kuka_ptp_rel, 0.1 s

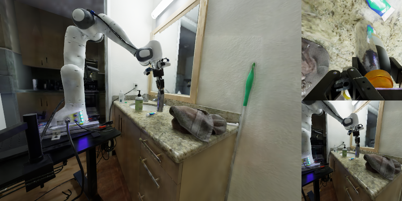R joints -20 6 -31 -121 7 137 -11, 468 388 179, 15 15 -98, -71 70 0, 50. Camera 821 -220 219, -58 80 -14, 80 59 5

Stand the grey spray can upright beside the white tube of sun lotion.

PTP_REL {A1 0.21, A2 1.53, A3 0.49, A4 1.77, A5 0.64, A6 -0.41, A7 0.54}
GRIP(10.4)
